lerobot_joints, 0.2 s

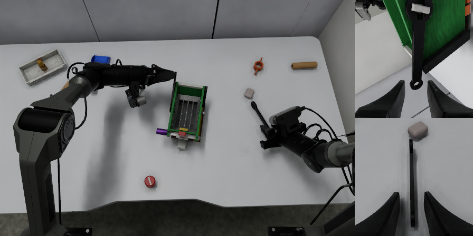R joints -12 106 -26 -44 -34 10, 339 -279 23, 66 31 -69, 42 -91 -2, 31. L joints -7 135 -92 -89 65 -116, 466 32 118, 17 -93 -32, 36 36 -86, 30. Camera 9 2 853, 40 0 -92, -1 -100 -1
{"right_j1.pos": -11.9, "right_j2.pos": 105.8, "right_j3.pos": -26.3, "right_j4.pos": -44.0, "right_j5.pos": -33.8, "right_j6.pos": 10.0, "right_grip.pos": 31, "left_j1.pos": -7.4, "left_j2.pos": 134.8, "left_j3.pos": -91.5, "left_j4.pos": -88.5, "left_j5.pos": 65.0, "left_j6.pos": -115.8, "left_grip.pos": 30}

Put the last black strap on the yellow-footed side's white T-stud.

{"right_j1.pos": -10.7, "right_j2.pos": 107.8, "right_j3.pos": -27.4, "right_j4.pos": -41.1, "right_j5.pos": -35.4, "right_j6.pos": 7.6, "right_grip.pos": 31, "left_j1.pos": -7.4, "left_j2.pos": 134.8, "left_j3.pos": -91.5, "left_j4.pos": -88.5, "left_j5.pos": 65.0, "left_j6.pos": -115.8, "left_grip.pos": 30}
